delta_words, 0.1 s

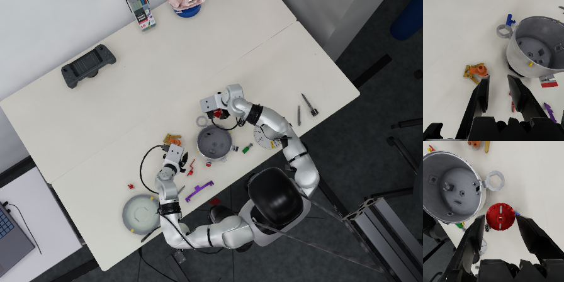R 19 1312 376, -26 96 -6, -23 0 97, 50. L -118 1355 228, 32 67 67, 92 -6 -38, 30. Camera 1440, -1 98 20, 100 1 0

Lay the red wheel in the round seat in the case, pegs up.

R left 13 up 15 near 26 ccw 9 close 10 L left 11 down 1 away 11 tipnear 6 ccw 5 tipleft 3 close 1
